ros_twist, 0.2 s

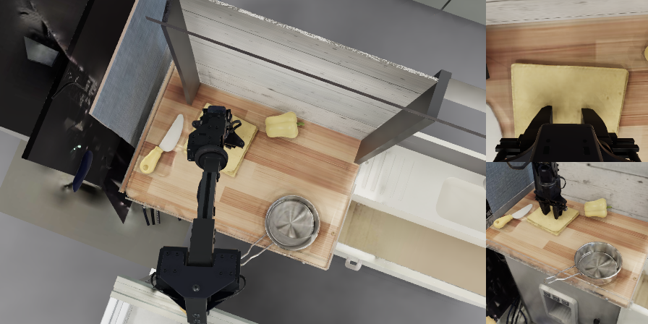R 381 124 18, 3 1 -100, -6 -100 -1, 31. Camera 231 23 1005, 12 4 -99, 35 -94 0

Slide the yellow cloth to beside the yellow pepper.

twist: {linear: {x: -0.025, y: -0.025, z: -0.005}, angular: {x: 0.00, y: 0.00, z: 0.00}}
gripper: {position: 0.030}
